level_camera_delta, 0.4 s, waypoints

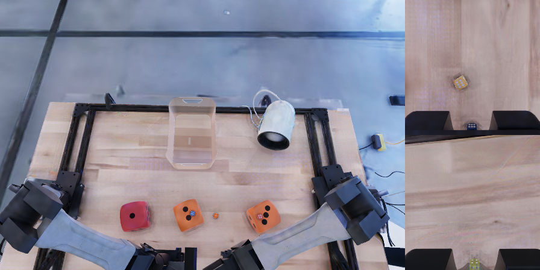R 99 861 -46, -3 95 -30, -99 1 11, 11. L -114 871 -49, 31 95 0, -2 0 -100, 11. Camera 884, 1 91 40, 100 -1 0

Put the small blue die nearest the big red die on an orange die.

R535400535499551501494 L497459502500500501494
